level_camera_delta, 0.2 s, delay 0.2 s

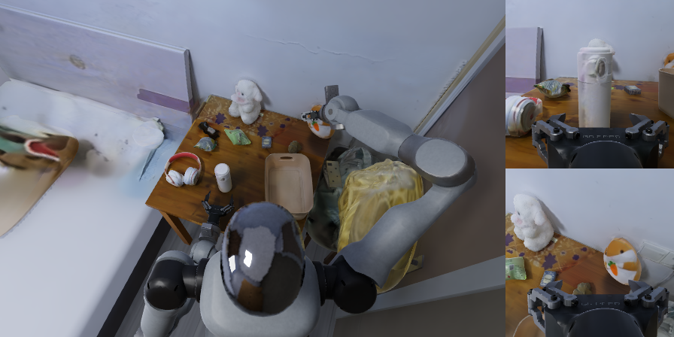R 250 931 781, -7 80 60, 99 0 12, 102. L -151 1192 561, 16 16 97, 99 0 -16, 101. Camera 1271, -1 87 50, 100 1 0

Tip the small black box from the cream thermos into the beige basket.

L505504537500500500495
